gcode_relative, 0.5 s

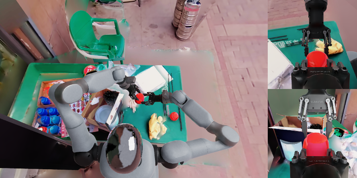R 409 -54 294, 15 88 -45, 99 -17 0, 54. L 410 -53 329, -9 -49 -87, -99 17 0, 55. Camera -83 -46 1417, 45 3 -89, 4 -100 -1

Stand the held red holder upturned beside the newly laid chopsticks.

T1 G91 G1 X-1.6 Y-10.6 Z-31.8 A0.0 B0.0 C0.0 S12.7
T2 G91 G1 X8.1 Y57.6 Z47.3 A-1.6 B0.1 C8.6 S74.2
